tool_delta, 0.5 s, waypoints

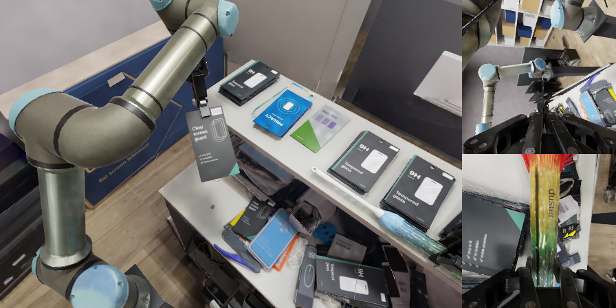R 439 570 157, -5 100 4, -68 0 -73, 36. L -70 490 491, 25 34 -91, -9 94 33, 3. Camera 913, 0 81 59, 100 0 0

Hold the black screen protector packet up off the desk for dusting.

R499500480500500500515 L500500500500500500497
